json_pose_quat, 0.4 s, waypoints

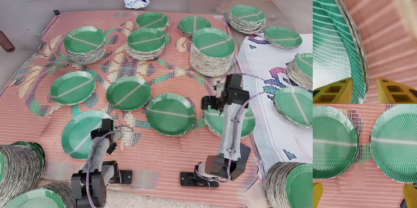R 285 -279 299, 46 1 -89, -3 -100 -2, 94. L 150 282 51, 15 23 -96, -53 -80 -27, 27. Camera -185 -5 982, 57 2 -82, 3 -100 0
{"right": {"position": [0.285, -0.279, 0.299], "rotation": [0.008, -0.972, 0.015, -0.235], "gripper": 0.094}, "left": {"position": [0.150, 0.282, 0.051], "rotation": [0.133, -0.948, 0.286, -0.037], "gripper": 0.027}}

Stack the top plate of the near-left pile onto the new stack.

{"left": {"position": [0.150, 0.281, 0.047], "rotation": [0.130, -0.949, 0.286, -0.032], "gripper": 0.028}}
